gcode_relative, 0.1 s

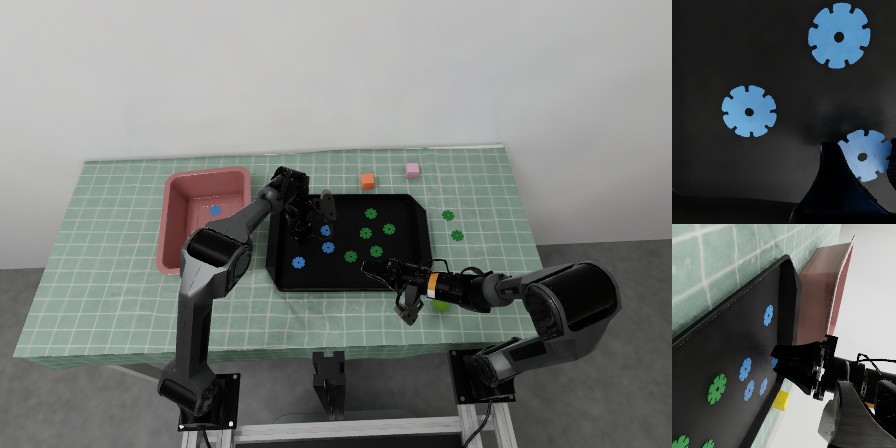R 214 -72 142, 42 85 -32, 0 35 94, 17. L 381 79 34, 0 -3 -100, -100 -5 0, 32. Camera -111 20 932, 49 -3 -87, -8 -100 -1

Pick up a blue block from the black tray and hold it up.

T1 G91 G1 X0.0 Y0.0 Z0.0 A0.0 B0.0 C0.0 S17.0
T2 G91 G1 X-19.3 Y-9.4 Z13.9 A-2.3 B-0.6 C-3.8 S25.3
